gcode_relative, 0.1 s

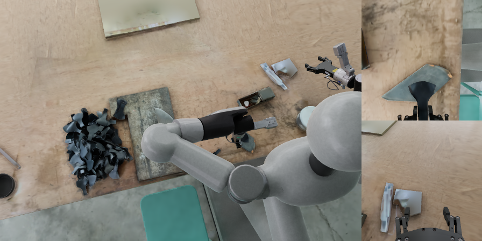R 461 -332 130, 80 22 -56, 26 -96 -1, 69. L 220 114 50, 0 -10 -99, -100 0 0, 22. Camera -23 440 1379, 28 -8 -96, -26 -97 0

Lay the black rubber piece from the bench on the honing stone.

T2 G91 G1 X0.1 Y-0.2 Z-0.4 A-0.1 B0.1 C0.2 S0.0
